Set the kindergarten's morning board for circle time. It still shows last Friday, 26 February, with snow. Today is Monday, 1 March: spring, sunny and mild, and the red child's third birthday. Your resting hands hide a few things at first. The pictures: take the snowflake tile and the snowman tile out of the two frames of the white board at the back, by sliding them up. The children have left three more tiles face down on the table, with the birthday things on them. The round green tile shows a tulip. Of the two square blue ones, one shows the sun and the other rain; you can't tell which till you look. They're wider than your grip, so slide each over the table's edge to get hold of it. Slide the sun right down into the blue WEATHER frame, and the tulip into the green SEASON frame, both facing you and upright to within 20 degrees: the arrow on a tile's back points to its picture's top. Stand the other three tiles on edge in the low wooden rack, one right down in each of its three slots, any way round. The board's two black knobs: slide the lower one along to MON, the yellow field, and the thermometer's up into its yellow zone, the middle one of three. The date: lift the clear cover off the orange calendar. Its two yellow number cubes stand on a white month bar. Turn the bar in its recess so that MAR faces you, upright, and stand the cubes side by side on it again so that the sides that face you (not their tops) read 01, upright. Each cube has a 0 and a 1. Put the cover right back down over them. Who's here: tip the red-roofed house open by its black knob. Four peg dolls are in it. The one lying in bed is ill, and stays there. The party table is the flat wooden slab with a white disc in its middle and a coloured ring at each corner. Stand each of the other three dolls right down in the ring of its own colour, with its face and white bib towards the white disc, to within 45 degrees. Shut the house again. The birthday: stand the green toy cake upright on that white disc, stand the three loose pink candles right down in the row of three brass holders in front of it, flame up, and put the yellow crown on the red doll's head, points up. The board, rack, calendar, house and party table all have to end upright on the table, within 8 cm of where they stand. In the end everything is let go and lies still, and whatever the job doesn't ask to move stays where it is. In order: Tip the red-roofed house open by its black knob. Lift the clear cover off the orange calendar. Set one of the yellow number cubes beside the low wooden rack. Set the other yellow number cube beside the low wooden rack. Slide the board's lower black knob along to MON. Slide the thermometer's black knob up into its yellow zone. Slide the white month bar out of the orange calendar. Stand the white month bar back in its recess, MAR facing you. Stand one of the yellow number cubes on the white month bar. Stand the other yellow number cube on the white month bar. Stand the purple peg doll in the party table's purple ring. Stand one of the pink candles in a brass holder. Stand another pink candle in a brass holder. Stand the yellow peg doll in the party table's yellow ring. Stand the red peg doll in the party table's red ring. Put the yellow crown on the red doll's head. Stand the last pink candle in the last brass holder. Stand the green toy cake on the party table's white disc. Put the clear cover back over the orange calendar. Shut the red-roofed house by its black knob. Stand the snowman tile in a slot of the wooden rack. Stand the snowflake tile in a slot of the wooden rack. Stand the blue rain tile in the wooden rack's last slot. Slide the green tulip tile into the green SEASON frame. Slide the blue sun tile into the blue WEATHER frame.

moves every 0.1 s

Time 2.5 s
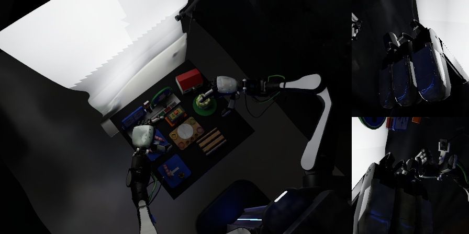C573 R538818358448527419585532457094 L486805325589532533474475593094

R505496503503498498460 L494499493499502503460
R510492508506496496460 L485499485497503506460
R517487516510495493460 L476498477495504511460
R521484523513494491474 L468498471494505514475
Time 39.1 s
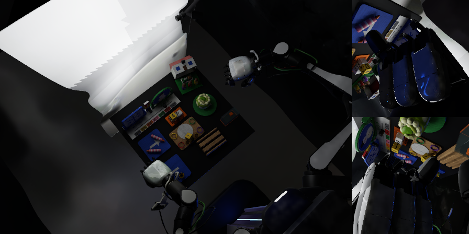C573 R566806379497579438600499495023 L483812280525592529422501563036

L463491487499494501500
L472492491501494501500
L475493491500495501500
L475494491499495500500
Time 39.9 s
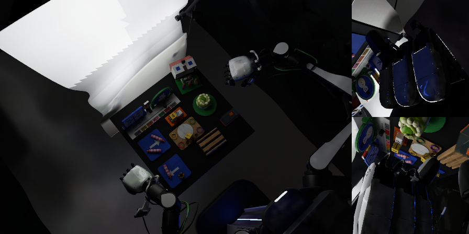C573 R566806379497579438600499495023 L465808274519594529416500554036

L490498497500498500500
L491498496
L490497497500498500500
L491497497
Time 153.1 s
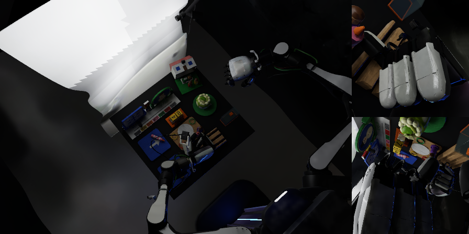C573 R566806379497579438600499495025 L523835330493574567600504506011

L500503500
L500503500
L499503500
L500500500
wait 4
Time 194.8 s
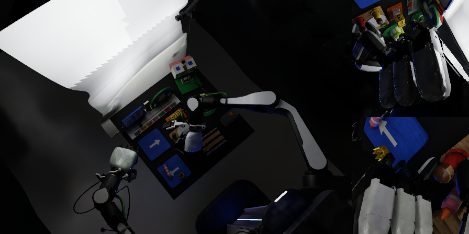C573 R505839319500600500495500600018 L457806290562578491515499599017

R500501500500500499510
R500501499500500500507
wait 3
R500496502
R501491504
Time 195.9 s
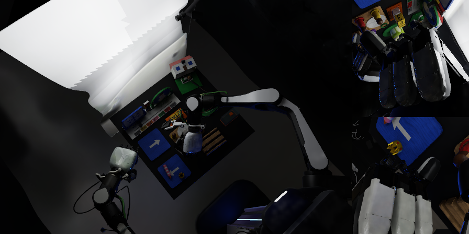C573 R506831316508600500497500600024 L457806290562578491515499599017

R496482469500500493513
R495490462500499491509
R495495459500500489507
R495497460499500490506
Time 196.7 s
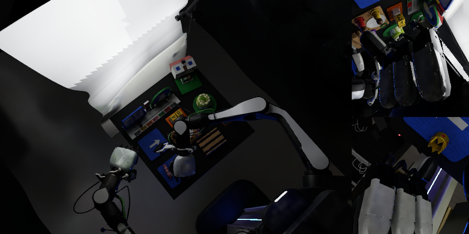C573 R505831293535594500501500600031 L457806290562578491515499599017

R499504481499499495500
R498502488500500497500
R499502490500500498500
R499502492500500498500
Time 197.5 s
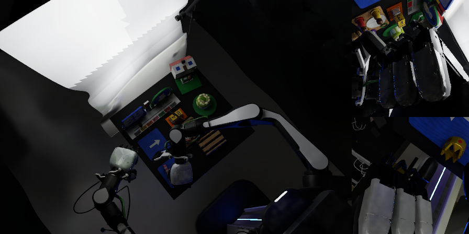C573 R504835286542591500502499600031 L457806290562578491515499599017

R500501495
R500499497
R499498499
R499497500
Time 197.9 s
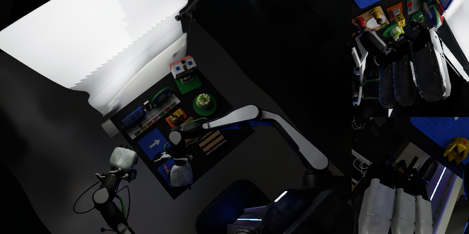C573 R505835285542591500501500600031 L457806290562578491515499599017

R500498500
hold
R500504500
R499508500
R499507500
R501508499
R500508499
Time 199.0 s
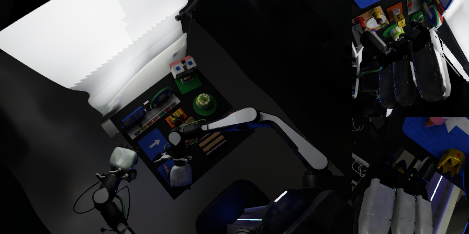C573 R505840285543590499502500600031 L457806290562578491515499599017

R500505499
R500503500500500500477
R500501499500499500477
R500501499500499500485
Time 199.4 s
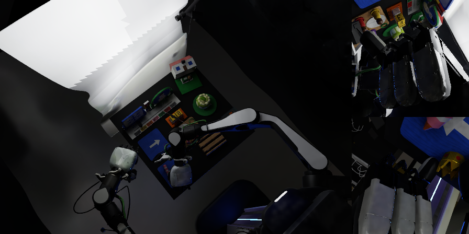C573 R505841285543590499502500600023 L457806290562578491515499599017

R500501499500500500491
R500500499500500501491
R500500500500500500491
hold
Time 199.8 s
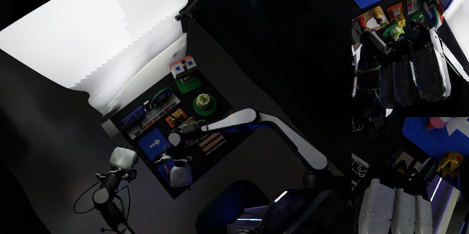C573 R504841285543590499501500600023 L457806290562578491515499599018

hold
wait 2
R500496501
R500491503
R500479511500503500490
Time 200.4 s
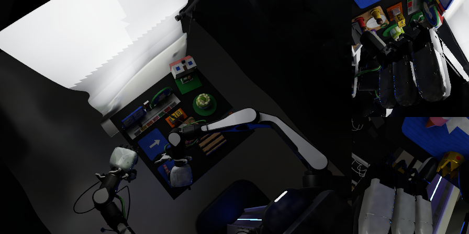C573 R505840285543590499501500600023 L457806290562578491515499599018

R499468517500505501490
R498470529500508502490
R499477537500510501490
R501481541500512500490
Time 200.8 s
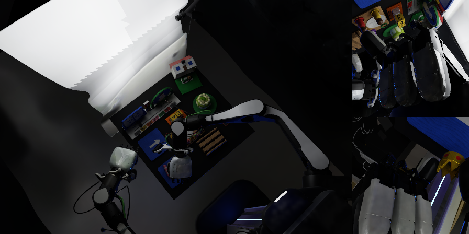C573 R504829293542590494511501599023 L457806290562578491515499599018

R501487532501509500490
R501491533501509500490
R500492536500510500490
R500492536500511500490
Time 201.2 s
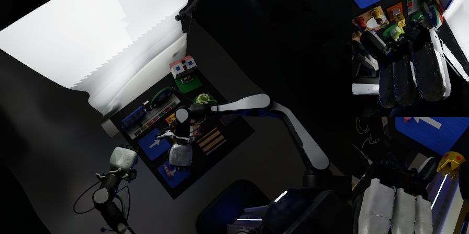C573 R505826305542590490522500597023 L457806290562578491515499599018

R500494534500510500490
R501499528500508500490
R501504522500506500490
R501505517500505500490
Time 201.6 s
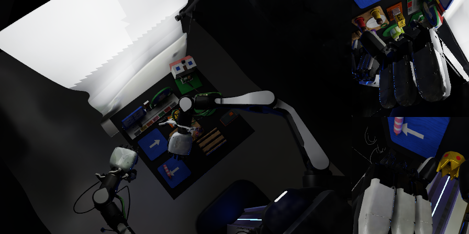C573 R505826315541590486532500595023 L457806290562578491515499599018

R501505513501504500490
R501504510
R500503510500502500490
R500503510500503500490
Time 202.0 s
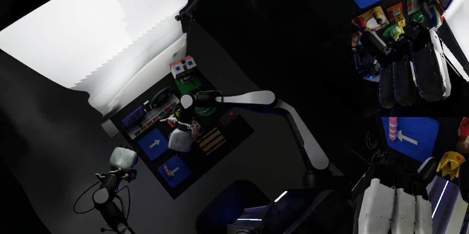C573 R505827318540590485535500594023 L457806290562578491515499599018

R500502506
R500503501
R499505498
R499504498
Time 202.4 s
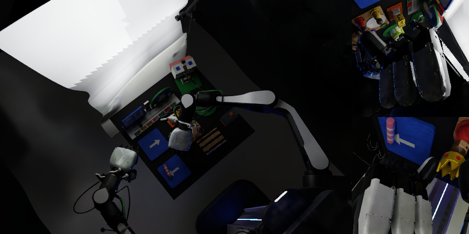C573 R505829319540590485536499593023 L457806290562578491515499599018

R499502499
R499500499
hold
hold
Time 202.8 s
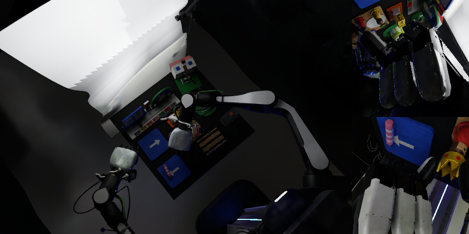C573 R505829319540590485537499593023 L457806290562578491515499599018

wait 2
R501501501500499501490
R502502503
R503504502501500500490
R502506501502500500490
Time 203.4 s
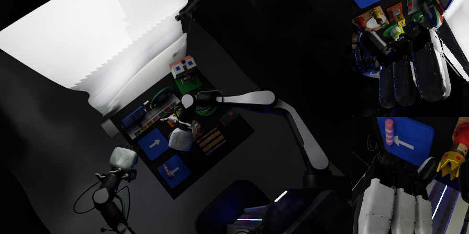C573 R505830319539591485536499593023 L457806290562578491515499599018

R501506499
R499506498500500500490
R499506498
R500505500
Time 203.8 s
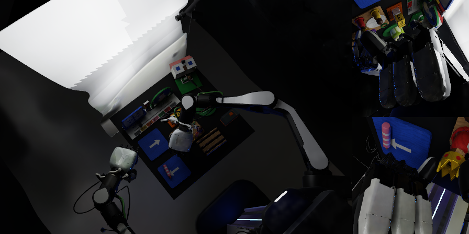C573 R505832319539591486536499593023 L457806290562578491515499599018

R500503499
hold
hold
hold
R501501500500499500515
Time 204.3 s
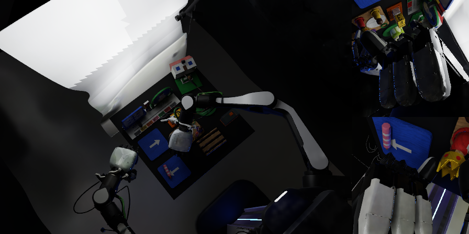C573 R505832319539591486536499593023 L457806290562578491515499599018

R501501500500499500515
R501500499500500500510
R500500500500500500507
R500499501500500500506
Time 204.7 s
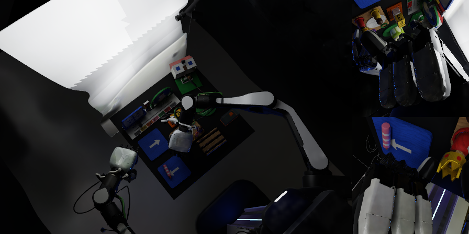C573 R505833319539591486536499593027 L457806290562578491515499599018

R500499501500500500505
R500499500500500500505
R501495502500500500505
R501490503
R500480502500500501500
R499472502501501502500
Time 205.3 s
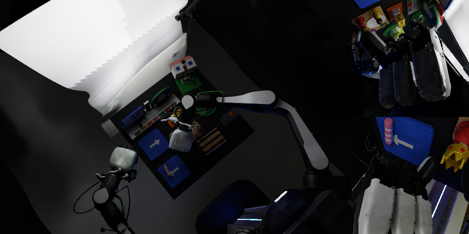C573 R505828319539591486535499594028 L457806290562578491515499599018

R495474498502502508496
R492479494503502514500
R493488490504503516500
R495495488505505517500
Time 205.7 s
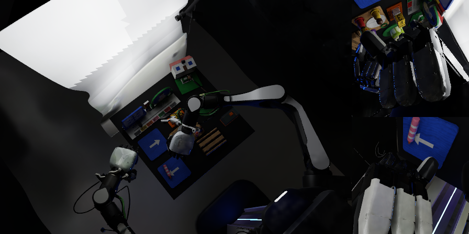C573 R501821314521597489538502592028 L457806290562578491515499599018

R495498487506506518500
R497499485506507518500
R497500483506508517500
R498501482506508516500
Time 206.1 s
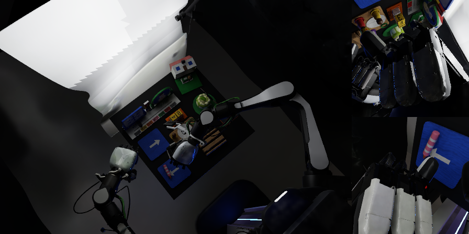C573 R498820308495600497545505589028 L457806290562578491515499599018

R498504477506509516500
R499506471506509516500
R500511467507510514500
R500514466506511512500
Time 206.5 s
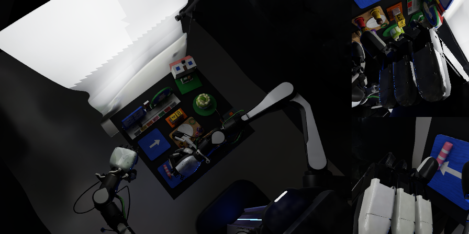C573 R497823300474596511557506582028 L457806290562578491515499599018

R497515464507511512500
R495515464507511511500
R499513471502508504500
R496512475504507505500
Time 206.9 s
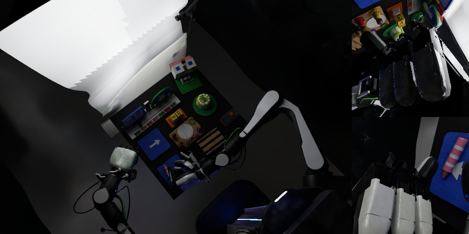C573 R495828291465590524567506574028 L457806290562578491515499599018

R492511480507510507500
R493510486506509505500
R495510483505508503500
R494508487506510504500
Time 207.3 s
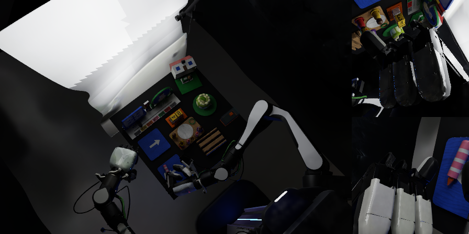C573 R492831288462584539576504565028 L457806290562578491515499599018

R494508489505509504500
R496508490506508503500
R496507493507509502500
R497507494506510502500
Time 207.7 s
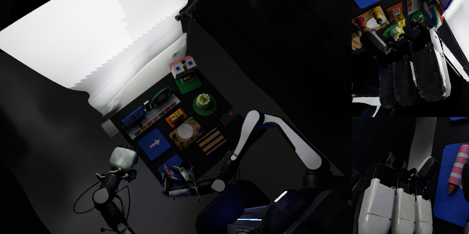C573 R491834288465578552584502554028 L457806290562578491515499599018

R498507494505509502500
R499508495505507501500
R499505496503504500500
R500502496
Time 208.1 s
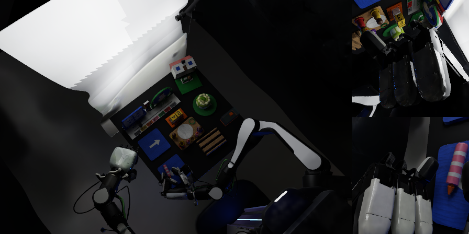C573 R490836287469575559588499547028 L457806290562578491515499599018

R500500497
hold
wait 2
R500504500
R500509500
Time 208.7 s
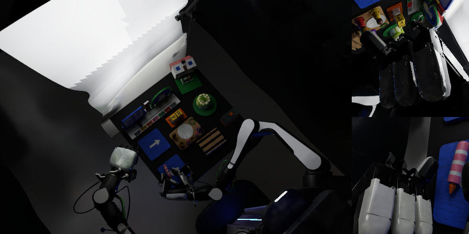C573 R490837287469574559589499547028 L457806290562578491515499599018

R500509499
R500508499
R500507498
R500508499
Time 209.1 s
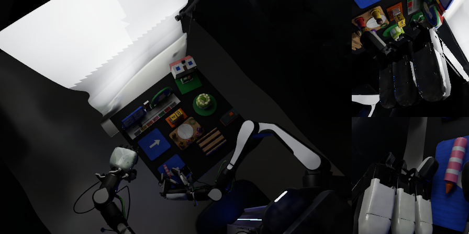C573 R490840287469574560589499546028 L457806290562578491515499599018

R501509499
R500507499
R500505499
R500505499
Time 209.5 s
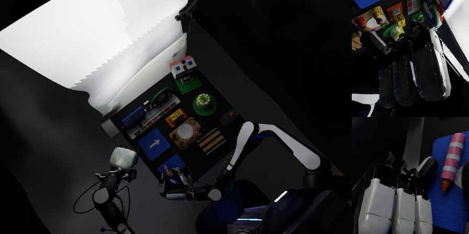C573 R490842287469574560589499546028 L457806290562578491515499599018

R501504499499500500473
R501503499499500500473
R501502499499500499485
R500501499499500499492
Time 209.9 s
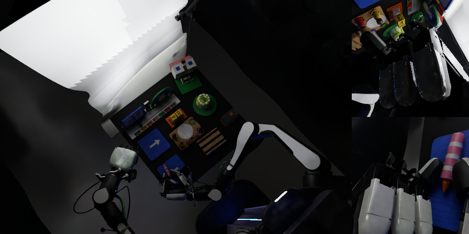C573 R490842287469574560589500546012 L457806290562578491515499599018

R500502499499500499492
R501502499500500500492
hold
hold
